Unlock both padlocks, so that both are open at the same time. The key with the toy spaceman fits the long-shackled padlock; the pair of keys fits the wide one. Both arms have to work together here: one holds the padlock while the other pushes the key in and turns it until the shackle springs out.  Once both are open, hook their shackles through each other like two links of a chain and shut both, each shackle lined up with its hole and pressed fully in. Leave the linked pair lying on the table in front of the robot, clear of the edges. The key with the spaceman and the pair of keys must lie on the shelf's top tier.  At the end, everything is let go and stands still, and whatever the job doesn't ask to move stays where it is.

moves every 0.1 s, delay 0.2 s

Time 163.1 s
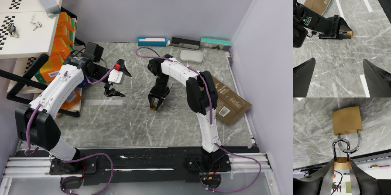C559 R515722368494596471590492456029 L485673370590543492476533409088

R487519496517504496490
R489518499516504496490
R491513503513504498490
R493511505512504499490
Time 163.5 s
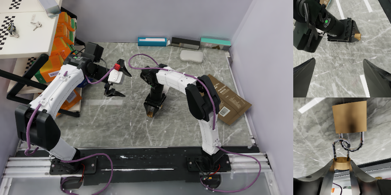C559 R512727362500599483590492456029 L485673370590543492476533409088

R494511504511503500490
R495511503510503500490
R495509503508502500490
R496508503507502500490
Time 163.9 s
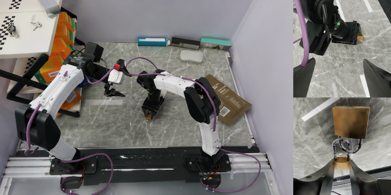C559 R510730361502599490589493455029 L485673370590543492476533409088

R497508503507502500490
R497510502507502500490
R497510501507502500490
R497506503506502501490
